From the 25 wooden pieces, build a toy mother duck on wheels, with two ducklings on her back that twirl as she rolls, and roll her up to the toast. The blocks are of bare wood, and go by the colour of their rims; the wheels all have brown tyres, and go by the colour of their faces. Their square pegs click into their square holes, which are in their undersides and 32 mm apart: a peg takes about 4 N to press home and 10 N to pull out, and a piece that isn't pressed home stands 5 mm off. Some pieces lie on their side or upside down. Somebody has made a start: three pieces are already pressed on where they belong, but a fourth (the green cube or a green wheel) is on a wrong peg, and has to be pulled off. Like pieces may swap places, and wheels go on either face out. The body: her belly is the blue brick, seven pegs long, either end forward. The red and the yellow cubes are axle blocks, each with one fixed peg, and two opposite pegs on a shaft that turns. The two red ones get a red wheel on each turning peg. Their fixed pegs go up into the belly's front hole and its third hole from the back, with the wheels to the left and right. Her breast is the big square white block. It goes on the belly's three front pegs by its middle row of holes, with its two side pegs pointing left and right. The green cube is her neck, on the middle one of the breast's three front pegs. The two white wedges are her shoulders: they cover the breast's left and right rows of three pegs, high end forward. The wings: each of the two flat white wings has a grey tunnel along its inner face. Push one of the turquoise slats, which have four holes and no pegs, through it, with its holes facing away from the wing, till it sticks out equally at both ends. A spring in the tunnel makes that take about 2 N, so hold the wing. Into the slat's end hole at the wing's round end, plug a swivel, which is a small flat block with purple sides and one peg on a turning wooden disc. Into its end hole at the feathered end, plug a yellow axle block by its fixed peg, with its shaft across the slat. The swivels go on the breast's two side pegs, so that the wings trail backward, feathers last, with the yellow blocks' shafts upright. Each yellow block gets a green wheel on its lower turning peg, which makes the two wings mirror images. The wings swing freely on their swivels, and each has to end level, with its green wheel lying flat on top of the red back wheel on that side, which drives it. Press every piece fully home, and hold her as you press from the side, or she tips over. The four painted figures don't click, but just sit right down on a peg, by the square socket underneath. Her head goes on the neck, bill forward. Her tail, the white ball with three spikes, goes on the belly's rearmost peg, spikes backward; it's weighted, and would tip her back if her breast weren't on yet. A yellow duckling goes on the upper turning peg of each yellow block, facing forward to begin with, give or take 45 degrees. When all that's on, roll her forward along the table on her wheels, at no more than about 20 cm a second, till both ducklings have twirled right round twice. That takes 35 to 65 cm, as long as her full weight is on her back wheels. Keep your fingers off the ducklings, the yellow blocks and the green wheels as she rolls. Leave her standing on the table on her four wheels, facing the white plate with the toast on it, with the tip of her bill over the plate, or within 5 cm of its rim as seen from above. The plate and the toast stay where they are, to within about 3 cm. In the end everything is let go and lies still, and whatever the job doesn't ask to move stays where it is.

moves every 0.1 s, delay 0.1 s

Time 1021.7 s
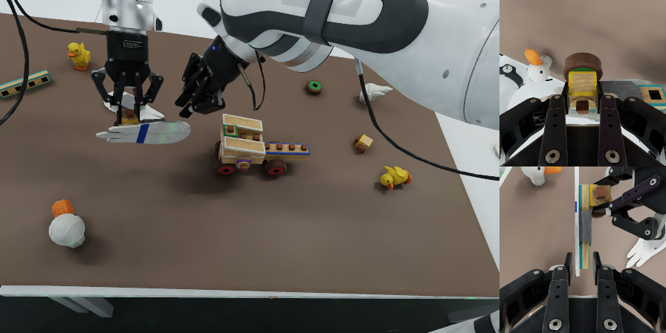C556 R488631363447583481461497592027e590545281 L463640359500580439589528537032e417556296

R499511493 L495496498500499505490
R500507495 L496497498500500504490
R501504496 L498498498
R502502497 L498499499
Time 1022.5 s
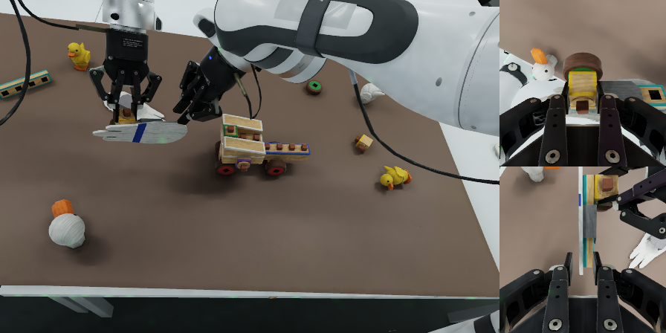C556 R487635362447583482461495592027e589545281 L461639359496579439587532537032e417556296

R501498497
R501497497
R501497498
R501497498
R501497498
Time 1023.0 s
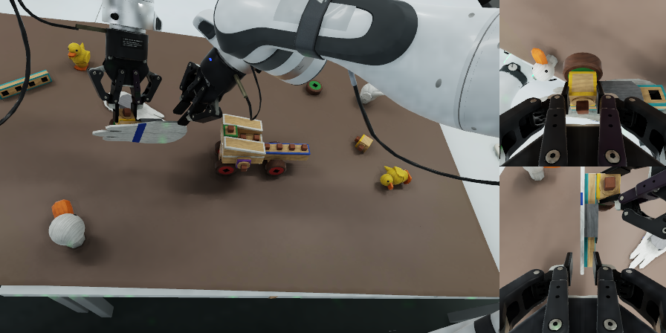C556 R487635361447583482461495592027e590545280 L461639359496579439587532537032e417556296

R501498499
hold
hold
hold
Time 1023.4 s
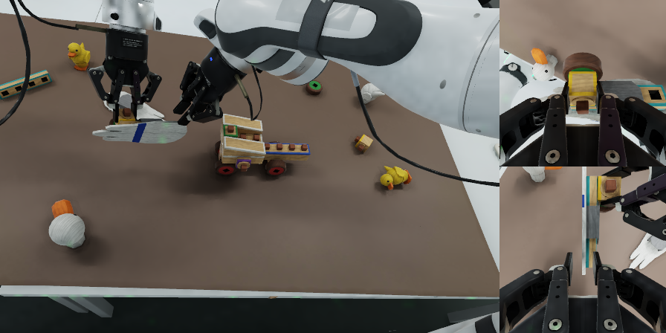C556 R488634361447583482461494592027e590545280 L461639359496579439587532537032e417556296

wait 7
R496505500
R493509499
R493509499
R492512500
R491512501
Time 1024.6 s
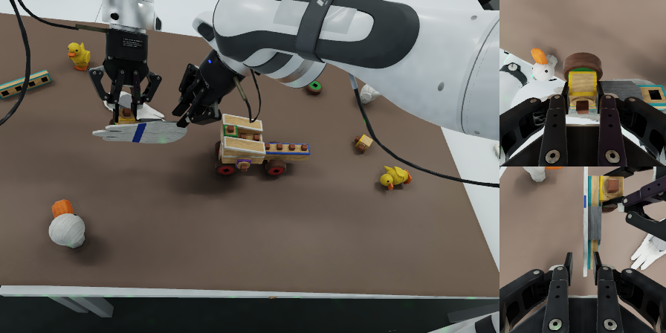C556 R487635360447583483461494592027e590545280 L461639359496579439587532537032e417556296

R491513502
R491512503
R491512503
R490512503
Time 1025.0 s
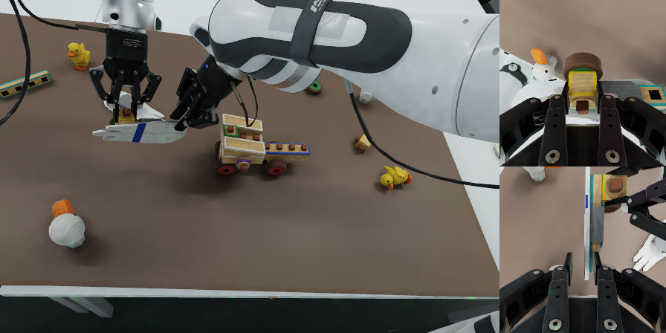C556 R486637359447583483461494592027e589545280 L461639359496579439587532537032e417556296

R490511503
R491511503
R491510503
R493508503
